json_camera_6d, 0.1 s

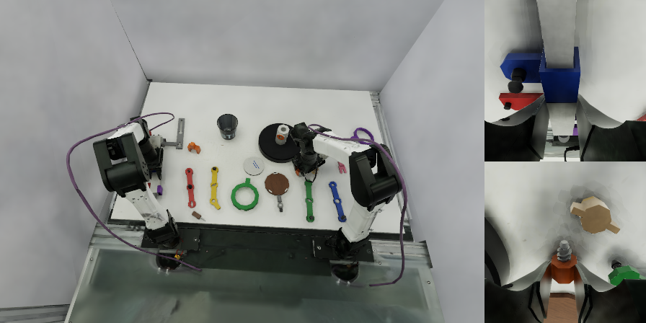R 237 39 1010, 21 35 91, 49 77 -41, 25. L -347 58 996, 1 54 84, 100 -9 4, 28. Camera 930, 0 -47 -88
{"right": {"position": [0.237, 0.039, 1.010], "rotation": [0.845, -0.535, 0.014, 0.493, 0.769, -0.406], "gripper": 0.025}, "left": {"position": [-0.347, 0.058, 0.996], "rotation": [-0.097, -0.839, 0.536, 0.995, -0.088, 0.043], "gripper": 0.028}}

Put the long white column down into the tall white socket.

{"right": {"position": [0.235, 0.039, 1.009], "rotation": [0.837, -0.547, 0.021, 0.509, 0.763, -0.399], "gripper": 0.046}, "left": {"position": [-0.347, 0.037, 0.957], "rotation": [-0.098, -0.838, 0.537, 0.995, -0.089, 0.043], "gripper": 0.000}}
